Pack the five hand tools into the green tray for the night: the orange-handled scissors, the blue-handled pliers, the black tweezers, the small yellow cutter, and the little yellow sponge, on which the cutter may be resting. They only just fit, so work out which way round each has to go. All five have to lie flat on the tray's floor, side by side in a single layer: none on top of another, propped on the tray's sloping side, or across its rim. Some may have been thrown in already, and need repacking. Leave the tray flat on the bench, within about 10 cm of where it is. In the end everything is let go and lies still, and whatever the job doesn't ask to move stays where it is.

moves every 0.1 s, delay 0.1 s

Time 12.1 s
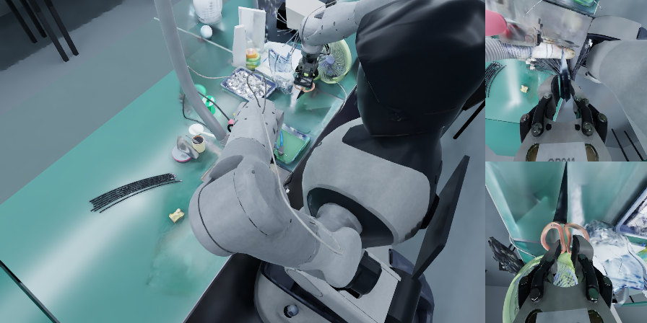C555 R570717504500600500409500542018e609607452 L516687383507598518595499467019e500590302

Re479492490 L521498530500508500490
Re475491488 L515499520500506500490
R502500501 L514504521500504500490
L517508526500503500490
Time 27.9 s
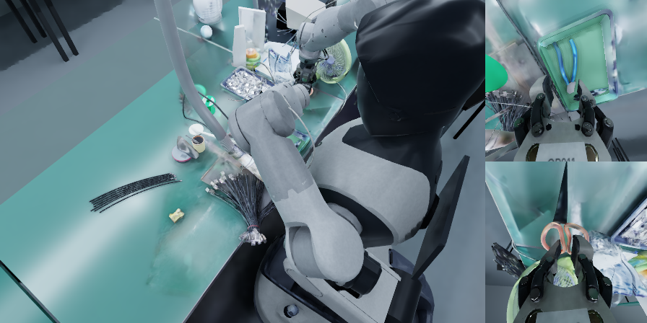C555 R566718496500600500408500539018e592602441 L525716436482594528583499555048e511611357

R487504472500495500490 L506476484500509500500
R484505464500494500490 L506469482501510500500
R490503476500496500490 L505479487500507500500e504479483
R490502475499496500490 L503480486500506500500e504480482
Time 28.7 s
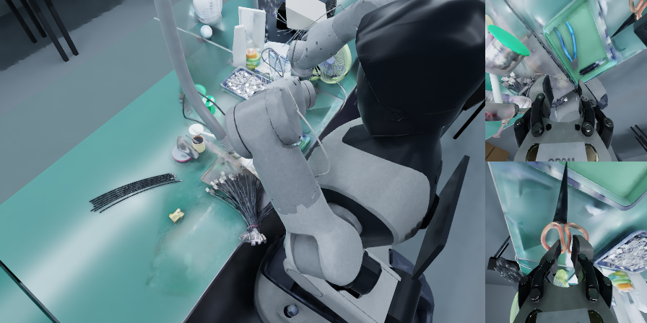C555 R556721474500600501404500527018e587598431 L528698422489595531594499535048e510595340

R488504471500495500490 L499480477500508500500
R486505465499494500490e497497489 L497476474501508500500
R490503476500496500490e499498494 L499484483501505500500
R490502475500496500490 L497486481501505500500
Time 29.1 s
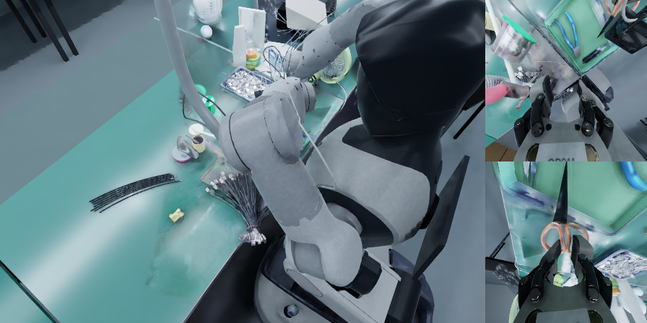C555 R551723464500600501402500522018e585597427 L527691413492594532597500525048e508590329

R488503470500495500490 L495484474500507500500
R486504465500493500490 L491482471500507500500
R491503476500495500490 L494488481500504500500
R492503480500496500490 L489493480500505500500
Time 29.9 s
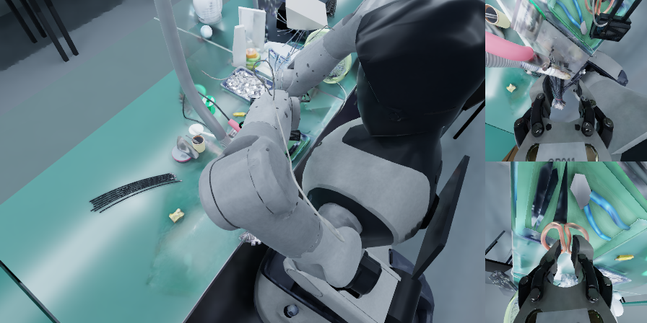C555 R542725445500600501401500511018e581596420 L516684394500594534600500501048e501589305

Re504500507 L471514481499509499500
L483509489499505499500
L483511490500504499500
L475515490500508500500
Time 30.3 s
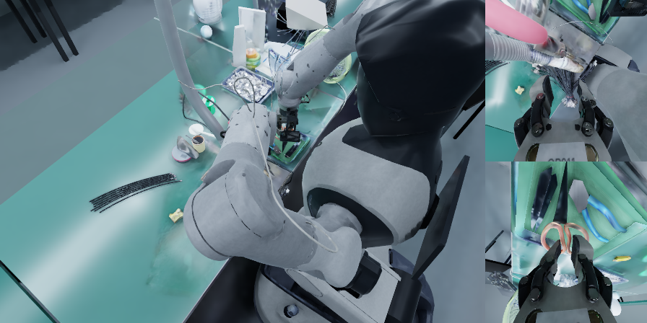C555 R542725445499600501401499511018e581596420 L507688389503594533599501489048e496593298

L470519486500508498500
L481511492500504498500
L481511492500503499500e494507495
L475514491500508500500
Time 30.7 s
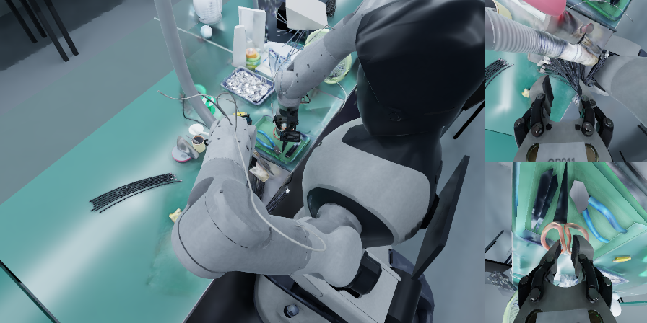C555 R542725445500600501401500511018e581596420 L498694385507595532598500478048e492597295

L470518488500508499500
L481511493500504499500
L481511492500504499500
L475514490501508499500
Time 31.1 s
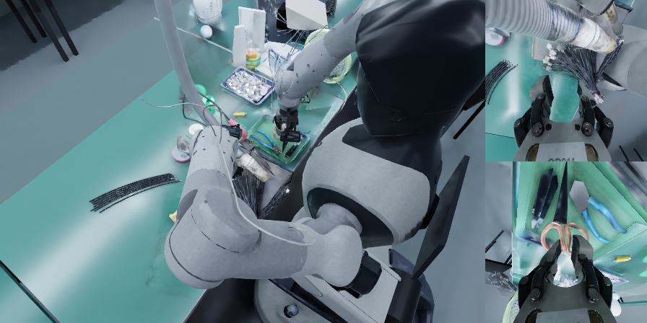C555 R542725445500600501401500511018e581596420 L489699381510595530594501467048e489601293

L470518488500507498500
L481512493500503499500
L480512493500504499500
L475515490501508499500
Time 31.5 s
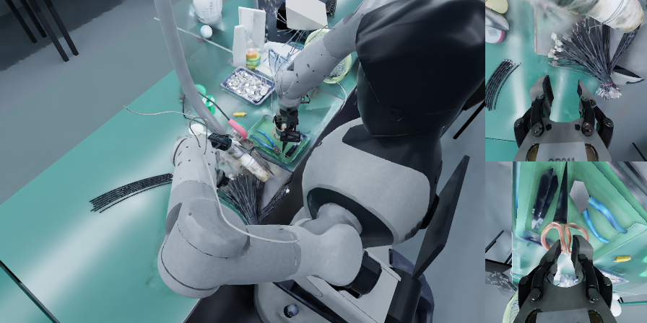C555 R542725445500600501401500511018e581596420 L480705377514595529590500457048e485606291

L469518487500508499500
L481511492500504499500
L481511493501504499500
L475515490501508500500
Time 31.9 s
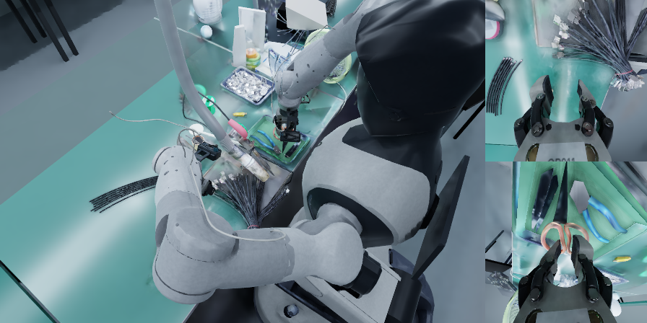C555 R542725445500600501401500511018e581596420 L470710373517595527585500448048e481611291

L469518488500508499500
L482511494500504499500
L481511494501504499500
L478512492501507500500e494511506
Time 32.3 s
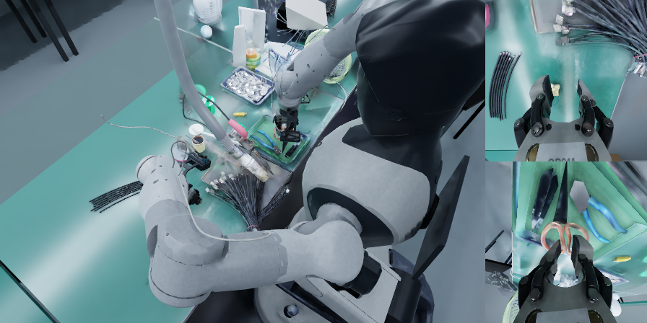C555 R542725445500600501401500511018e581596420 L461716370520595525579499438048e478617291

L476514491501505500500e494509508
L481512492500505500500
L489507495
L492505498500501499500
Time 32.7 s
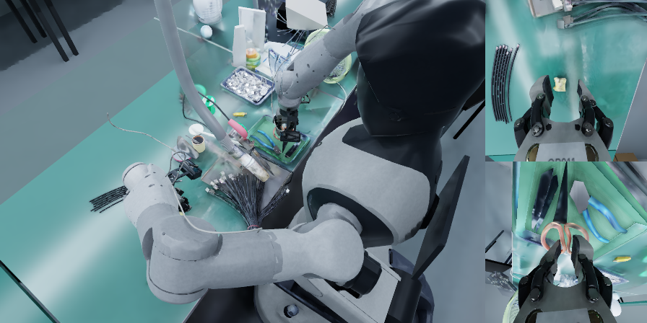C555 R542725445500600501401500511018e581596420 L454720366522595524574500433048e476620293

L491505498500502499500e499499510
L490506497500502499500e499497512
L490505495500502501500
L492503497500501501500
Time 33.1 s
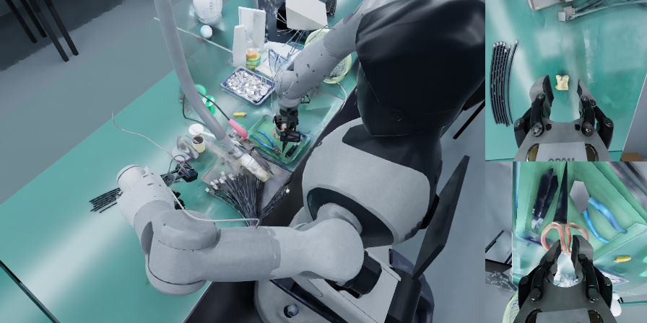C555 R542725445500600501401500511018e581596420 L450722365523595523572500430048e475620297

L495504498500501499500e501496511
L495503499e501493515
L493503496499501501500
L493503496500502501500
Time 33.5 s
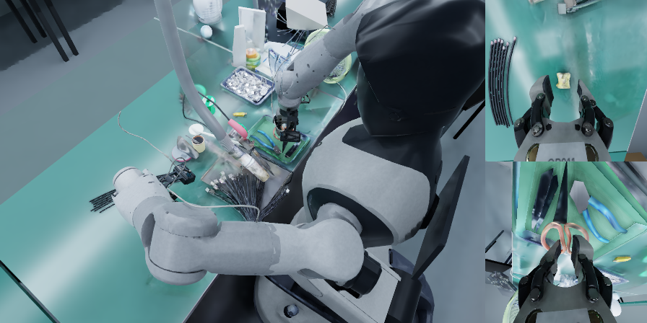C555 R542725445500600501401500511018e581596420 L448723364524595522570499429048e475619300

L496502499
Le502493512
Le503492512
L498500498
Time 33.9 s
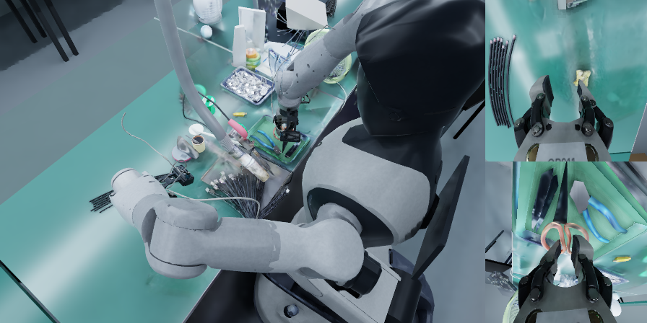C555 R542725445500600501401500511018e581596420 L448724364524594522569499428048e476619302

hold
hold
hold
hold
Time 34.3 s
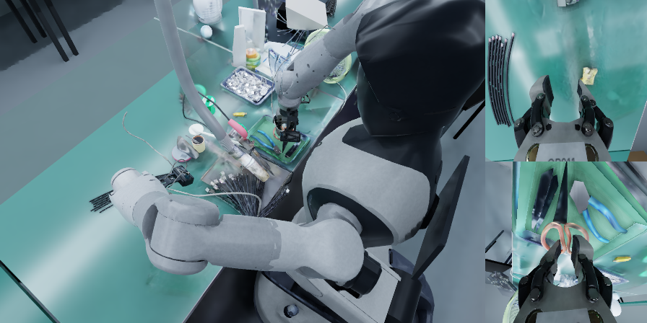C555 R542725445500600501401500511018e581597421 L447724364524595522569500428048e476618301

R501507500500501500490 L508500492500503500500
R502512501500502500490 L515500485500507500500
R503514500 L517499485500507499500
R502509501 L511499492500504499500e507486508
R501507501 L509500493500503500500e508483514
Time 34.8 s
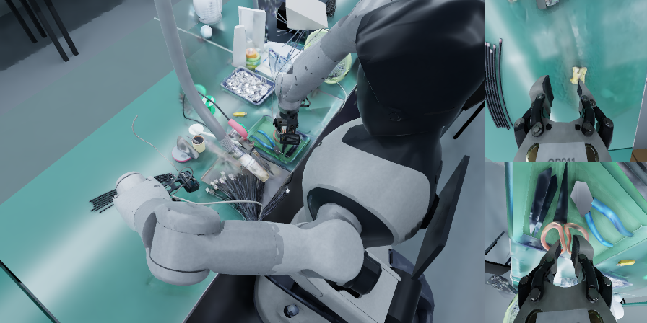C555 R543730445500600501401500512018e579598422 L453723360526594522563500423048e477616299

R500506502 L507500489499504501500
R499505501 L508500490499503500500
R499504501 L507500494500502500500e505492507
R498503502 L505500495500503500500e505490511
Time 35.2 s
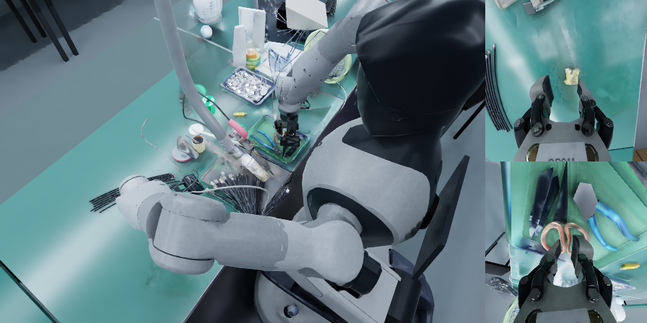C555 R543732444500600500401500512018e577599423 L455724357526594520560500420048e479612301

R499503502 L504500493
R498503502 L504500494499502500500
R499503502500501500490 L505500495
R498502502 L505500496500502500500e504493508
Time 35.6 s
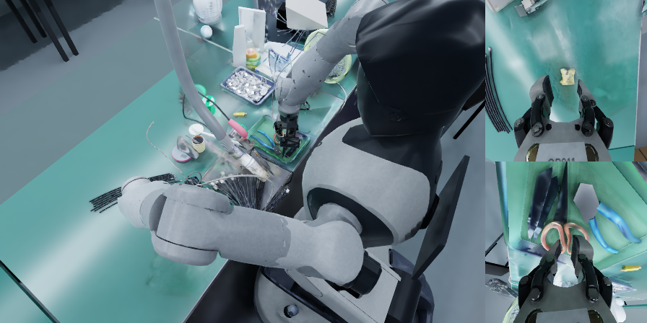C555 R543733444500600500401500512018e576600424 L457724355527594518558499418048e481609304

R499501502 L502500497e504494509
L501500497
hold
hold
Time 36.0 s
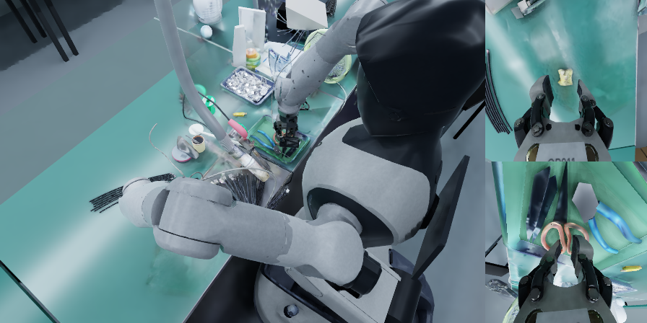C555 R543734445500600500401500513018e576600424 L457724354527594518557499418048e482608305

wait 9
R500501501501501500514
R500501501501501500506
R500500501
hold
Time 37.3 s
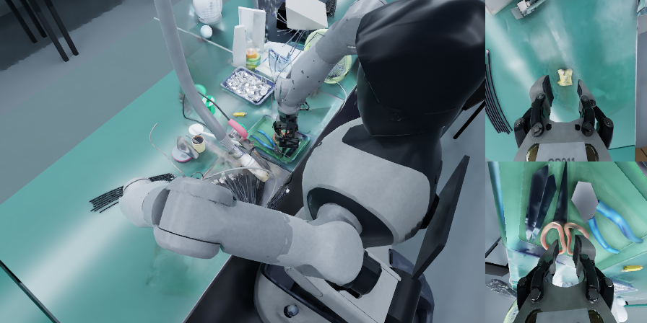C555 R543734445500600501401500514025e576600423 L458724354527595518556499417048e482608305

hold
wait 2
R499490500
R499480500
R499475500500499501504
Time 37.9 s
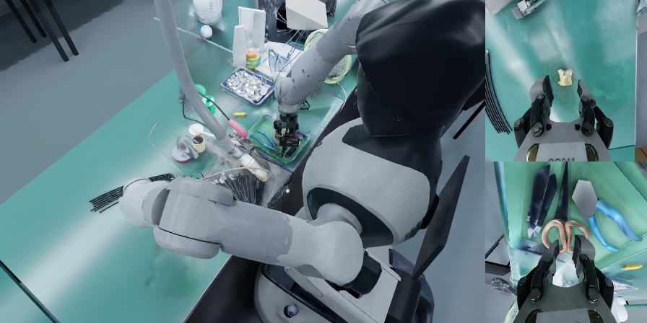C555 R543730445501600501401501514024e578599422 L458724354527595518556499417048e482608305

R499475500
R499485499500484501500
R498494499500468500500
R498499497498464500500e512501520
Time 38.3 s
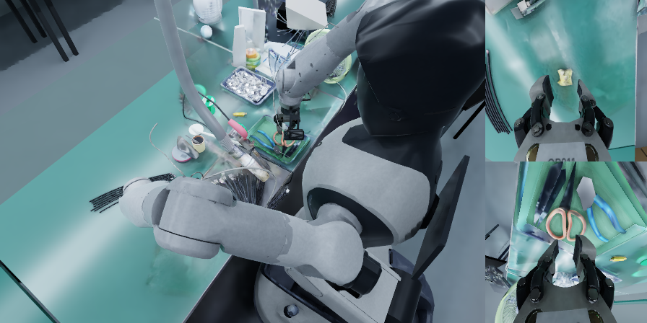C555 R544724445501600502401501489027e584595422 L458724354527595518556499417048e482608305

R497500497498464501500e511502518
R497500497499464501500
R499501497499464500500
R490501504499475500500
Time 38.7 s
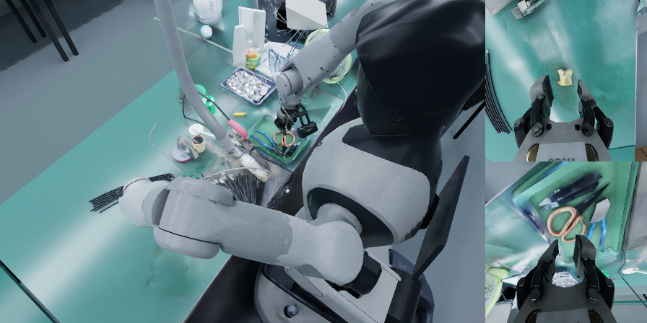C555 R542724445500600501421501439027e586596427 L458724354527595518556499417048e482608305

R480500512499485500500
R472499519500486501500
R470500522500486501500
R478501516500490500500
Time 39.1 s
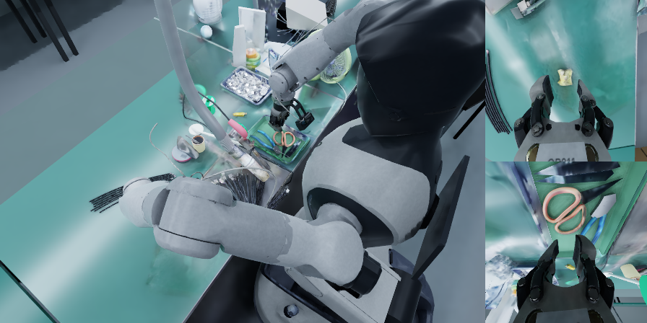C555 R533723451499600500437500422027e582599429 L458724354527595518556499417048e482608305

R478501517500490500500
R474500520500486500500
R478500517500490501500
R478501516500490501500
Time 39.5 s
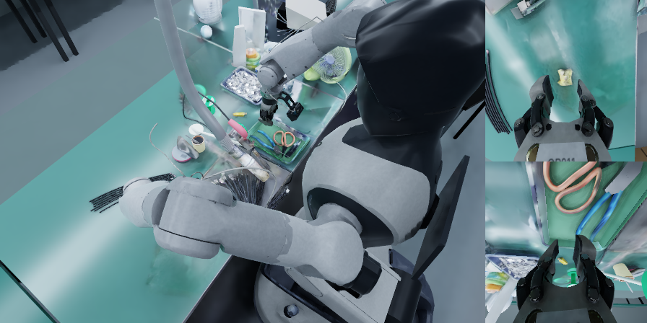C555 R525723457499600500450500413027e577604432 L458724354527595518556499417048e482608305

R474501520500486500500
R478500517500490500500
R478500517500490500500
R474501520500487500500
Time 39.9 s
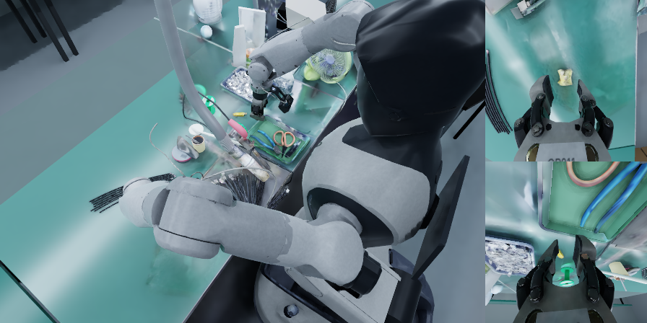C555 R516723464500600499466499406027e572610435 L458724354527595518556499417048e482608305

R478501516501490501500
R481501514501491501500
R482500514500491500500
R482501514500492500500
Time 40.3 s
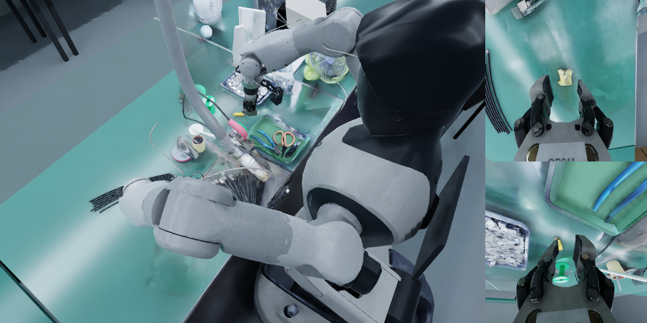C555 R508723470500600500481500402027e568615438 L458724354527595518556499417048e482608305

R485501511500493500500
R492501506500496500500
R493501504500497501500
R493501505500496500500
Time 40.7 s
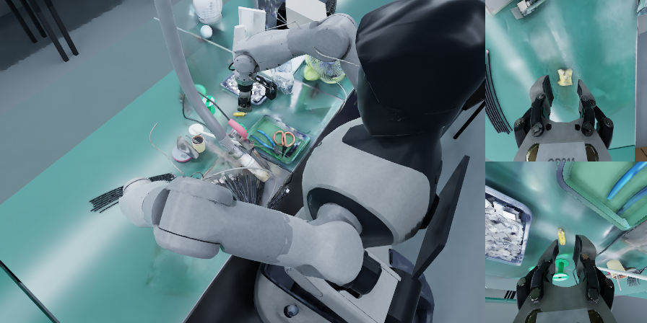C555 R504723473499600500488500401027e565620439 L458724354527595518556499417048e482608305

R492500505500497500500
R493500504500497501500
R494500503500497501500
R494501503500497500500
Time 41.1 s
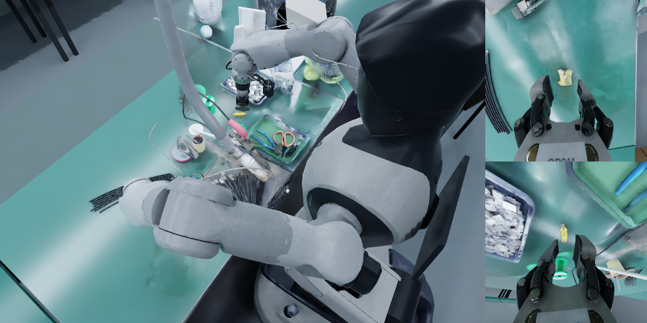C555 R502723475499600500493500400027e564622440 L458724354527595518556499417048e482608305

R494501503
R494501502499498500500
R496500501
R498500500
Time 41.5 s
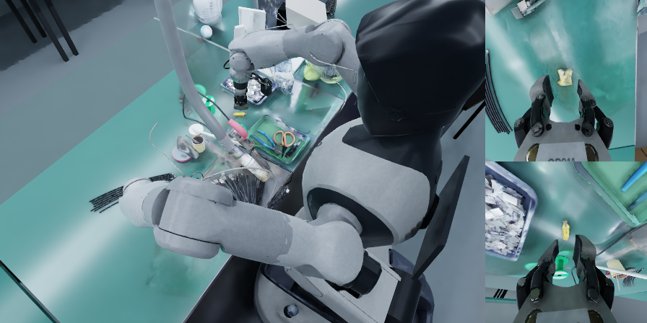C555 R501723476500600500496500400027e563624441 L458724354527595518556499417048e482608305

hold
hold
R497510500
R495517500500502501500
R497516500
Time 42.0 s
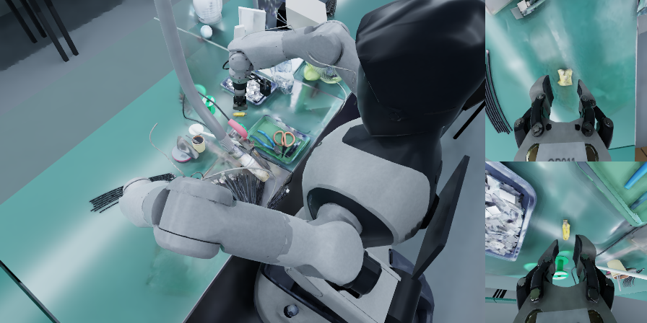C555 R500726476499600500495500400027e562626441 L458724354527595518556499417048e482608305

R498512500
R497511501
R498511501
R499507501
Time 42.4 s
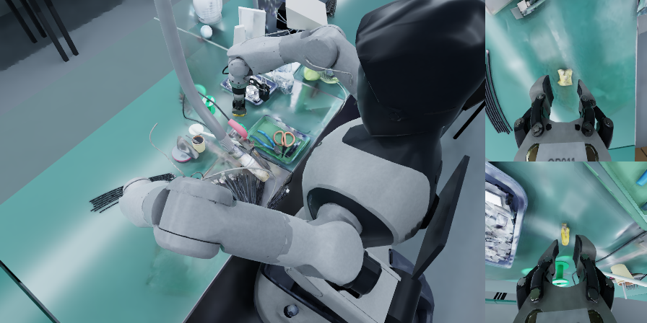C555 R499731476499600499494499400027e561629442 L458724354527595518556499417048e482608305

R500506501
R499506501
R500507501
R500506501
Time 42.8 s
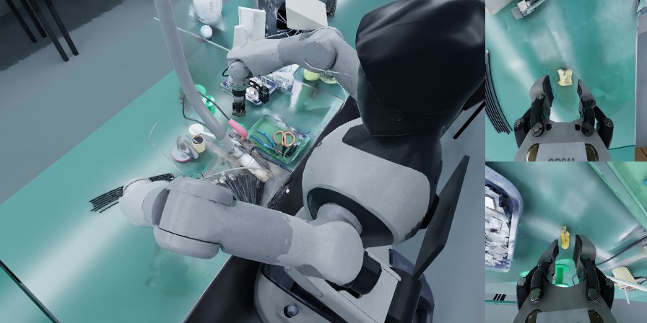C555 R499733476499600499494499400027e560631442 L458724354527595518556499417048e482608305

R500506501
R499505501
R499502501500501500473
R500500501500501500473
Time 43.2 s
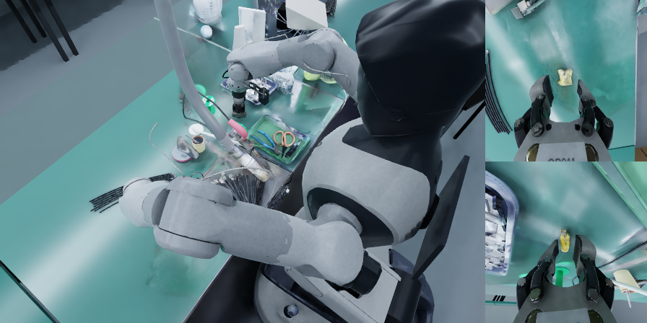C555 R499735476499600499494499400016e560632442 L458724354527595518556499417048e482608305

R500500501500500500485
R500501501501500500486
R500501501501500500486
R500500500500500499486
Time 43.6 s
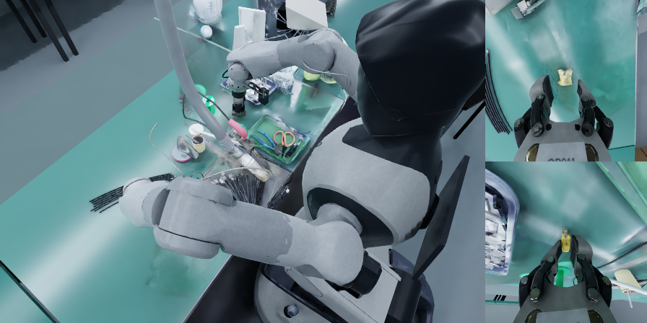C555 R498735477499600500493500400015e560632442 L458724354527595518556499417048e482608305

hold
hold
hold
hold
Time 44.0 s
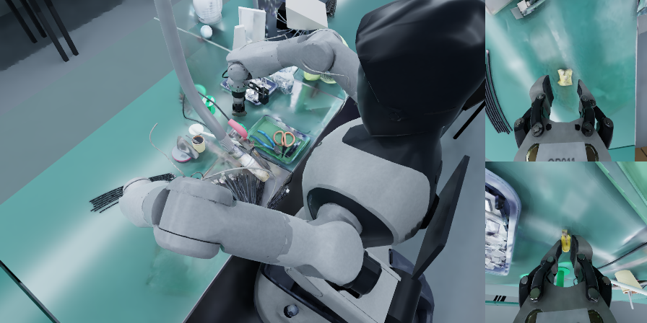C555 R499735477500600500493500400015e560631442 L458724354527595518556499417048e481609305

hold
R500488500 L499510500500498500500
R500476500 L499519500500496500500
R508474495500506501490 L501522499
R518479489500511501490 L501519500
R526488487500513500490 L500517501
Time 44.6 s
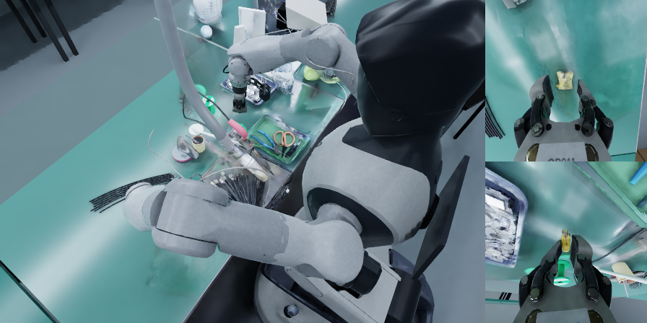C555 R502727474499600499486499401015e563624440 L457731354526595519559499420048e480611307

R527494487500514500490 L500516500e496508510
R525498489500512499490 L500509500500499500460e498504508
R521499492500510499490 L501504498500499499460
R512499497500525500490 L500501499500500500474
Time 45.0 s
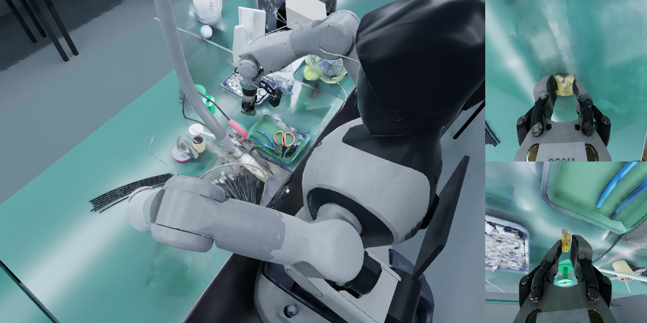C555 R510726469499600500469499405015e567616438 L458734354527594519560499420025e478614309

R505499500500541500490 L499501501500500500484
R502499502501545500490 L499501501500500500484
R501499501501544500490 L498501501500500501484
R501498500500544500490 L499501501
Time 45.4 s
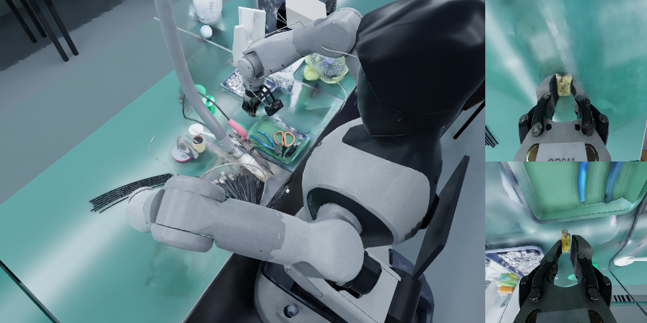C555 R512726470499600501418500443015e568615438 L458735354527594519560499420024e478614309

R501498501500545500490
R501499502500544500490e497500496
R500499501500544500490e492499490 L498501501
R502499503501544499490 L498501501
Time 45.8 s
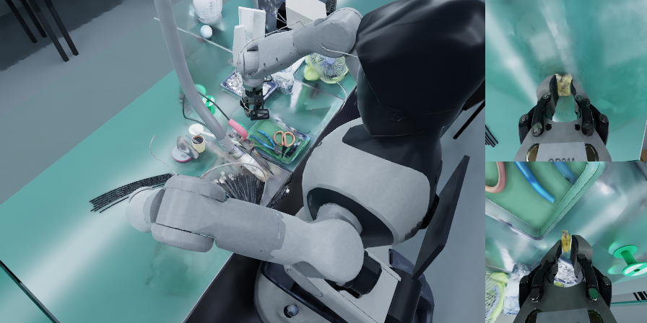C555 R512725470499600500400499507015e567614436 L458735354527595519560499420024e479614309

R503500504501544499490
R514499499501530499490
R523499496501517498490e501487482
R518498497501507499490
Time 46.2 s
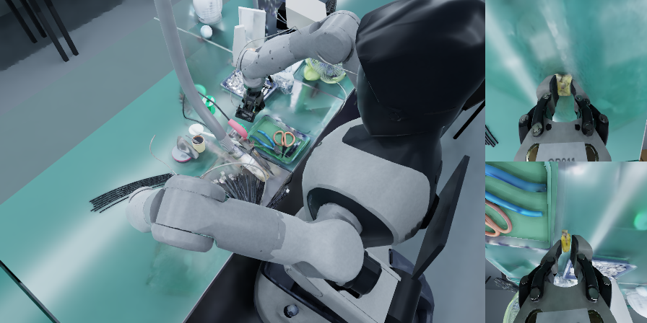C555 R516726468500600500413500550015e565613430 L458734354527595519560499420024e479614309

R515498497501505500490
R515498494500507500490
R515498495500506499490
R512498497501505499490e508492501
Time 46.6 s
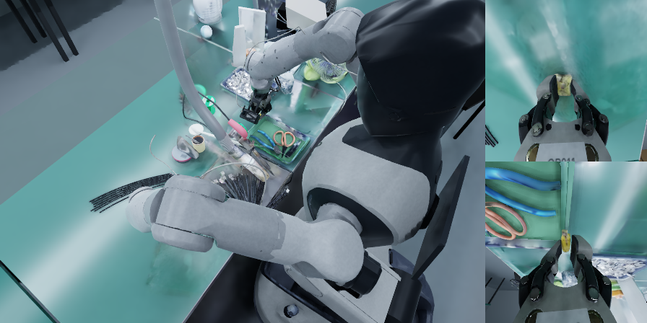C555 R522725466500600500417500556015e566609427 L458734354527595519560499420024e479613309

R510498497501504500490e509493504
R506499495499503501490
R505499497
R505499497500504500490
